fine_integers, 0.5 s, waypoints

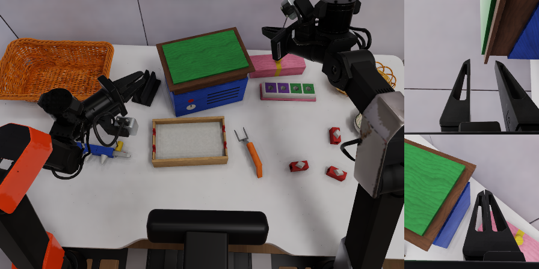R 541 -133 202, 66 62 -42, 69 -72 1, 0. L 415 156 166, 70 -72 0, -3 -3 -100, 24. Camera 18 8 744, 41 0 -91, 4 -100 2
54078,-13258,20232,-21864,-8871,-14076,0,41461,15643,16608,-7619,17611,-17982,2431

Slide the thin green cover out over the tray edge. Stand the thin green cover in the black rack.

53600,-11275,18632,-21887,-8791,-14071,8,42091,14867,15408,-7130,17911,-17798,2435
